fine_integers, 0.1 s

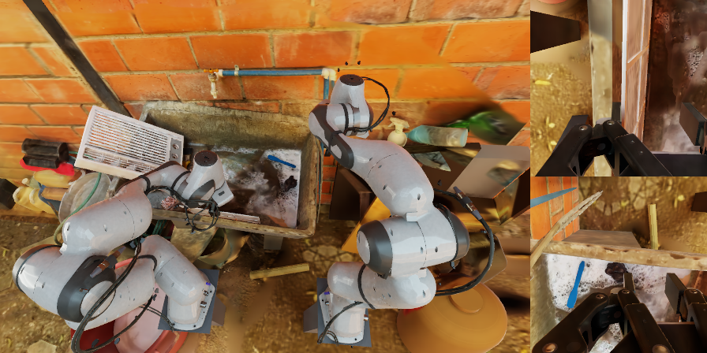R 495 -197 338, -1 -1 -100, -100 -3 1, 38. L 289 217 183, -1 0 -100, 100 -8 -1, 62. Camera -181 21 1240, 51 2 -86, 7 -100 2
49503,-19675,33829,22501,-21746,-75,3754,28893,21721,18277,-23067,-21283,125,6192

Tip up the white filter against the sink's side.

49530,-19667,33850,22508,-21752,-80,3766,30295,21193,17674,-23306,-21112,1,6190
